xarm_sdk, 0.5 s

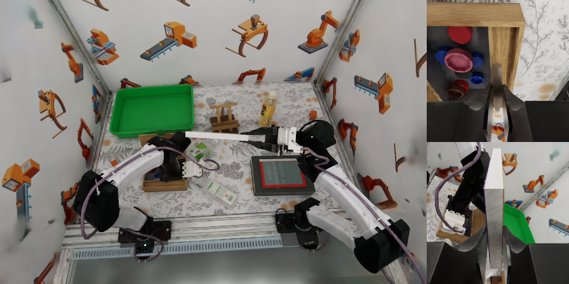R 181 -73 361, 4 99 14, 81 -12 57, 17. L 185 211 77, 1 -2 -100, -100 0 -1, 11. Camera -193 27 950, 52 -1 -85, -5 -100 -2
right.set_servo_cartesian([180.5, -72.7, 360.9, 76.2, -54.2, -171.3])
right.set_gripper_position(148)
left.set_servo_cartesian([184.6, 211.0, 76.9, -179.4, -1.0, -89.8])
left.set_gripper_position(95)

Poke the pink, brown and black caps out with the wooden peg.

right.set_servo_cartesian([180.8, -72.7, 361.0, 76.2, -54.2, -171.3])
right.set_gripper_position(0)
left.set_servo_cartesian([184.5, 213.9, 75.3, -179.4, -0.2, -90.9])
left.set_gripper_position(36)
